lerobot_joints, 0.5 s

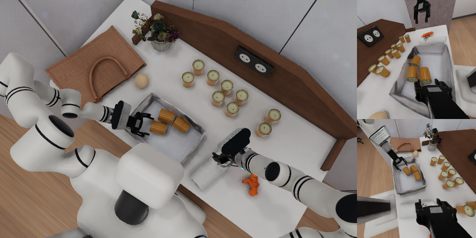R joints 89 57 -18 109 -28 5 -58, 288 -92 176, 11 43 -89, 97 -25 0, 59. L joints -12 -64 171 92 -49 19 28, 218 203 52, 40 -57 -72, -91 -31 -26, 61. Camera 76 -66 1118, 22 17 -96, 59 -81 -1
{"right_j1.pos": 89.0, "right_j2.pos": 57.0, "right_j3.pos": -17.8, "right_j4.pos": 109.4, "right_j5.pos": -28.4, "right_j6.pos": 5.1, "right_j7.pos": -58.4, "right_grip.pos": 95, "left_j1.pos": -12.4, "left_j2.pos": -63.9, "left_j3.pos": 171.1, "left_j4.pos": 91.6, "left_j5.pos": -48.5, "left_j6.pos": 18.9, "left_j7.pos": 27.7, "left_grip.pos": 99}

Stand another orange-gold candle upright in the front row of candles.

{"right_j1.pos": 89.0, "right_j2.pos": 57.0, "right_j3.pos": -17.8, "right_j4.pos": 109.4, "right_j5.pos": -28.4, "right_j6.pos": 5.1, "right_j7.pos": -58.4, "right_grip.pos": 97, "left_j1.pos": -12.3, "left_j2.pos": -68.0, "left_j3.pos": 167.9, "left_j4.pos": 87.8, "left_j5.pos": -38.8, "left_j6.pos": 16.6, "left_j7.pos": 18.5, "left_grip.pos": 99}
